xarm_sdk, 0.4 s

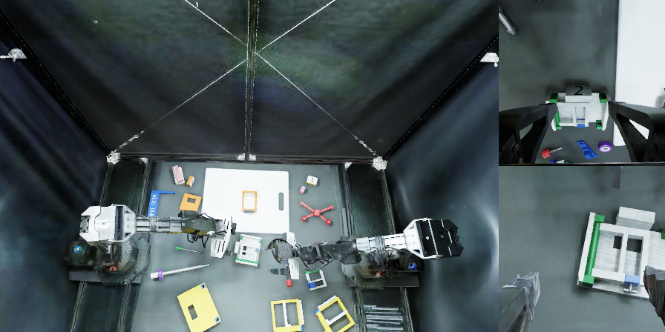R -16 -79 134, -5 80 -60, 100 6 -1, 63. L 51 50 65, -4 -27 -96, 99 -16 1, 63. Camera -177 10 1254, 42 -2 -91, 2 -100 3
right.set_servo_cartesian([-16.0, -78.5, 133.9, -179.3, -53.0, 92.6])
right.set_gripper_position(850)
left.set_servo_cartesian([50.8, 49.8, 65.5, 179.7, 15.9, 80.8])
left.set_gripper_position(850)

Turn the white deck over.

right.set_servo_cartesian([-16.0, -78.5, 133.9, -179.2, -53.0, 92.7])
left.set_servo_cartesian([50.3, 53.3, 62.5, 179.9, 15.0, 81.4])
